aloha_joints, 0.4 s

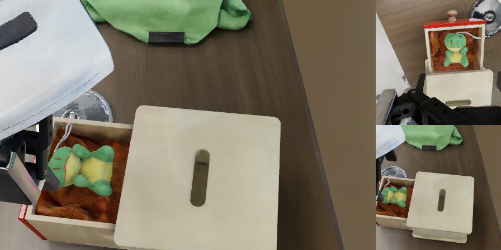R joints -2 14 -21 -122 7 137 -13, 533 -215 201, 1 0 -100, 23 97 0, 89. Camera 626 -397 572, 2 44 -90, 100 -7 -1
[-0.032, 0.250, -0.362, -2.125, 0.125, 2.390, -0.231, 1.00]

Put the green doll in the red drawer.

[-0.008, 0.220, -0.385, -2.151, 0.107, 2.375, -0.227, 1.00]
